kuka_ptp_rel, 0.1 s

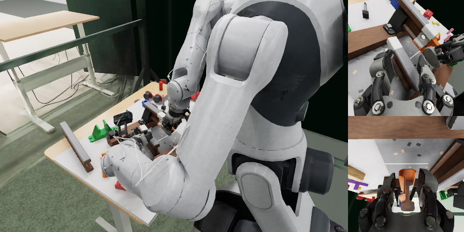R joints 7 -101 -41 -90 -52 -42 47, 305 52 73, 26 -6 -96, 26 96 1, 43. L joints 80 -45 -55 -83 41 -44 -2, 363 151 103, 37 -87 -31, -78 -48 41, 45. Camera -114 660 698, 44 -67 -60, -83 -55 0

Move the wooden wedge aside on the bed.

R: PTP_REL {A1 1.53, A2 0.20, A3 1.14, A4 -1.43, A5 2.53, A6 -0.33, A7 1.37}
R: GRIP(43.1)
L: GRIP(45.2)
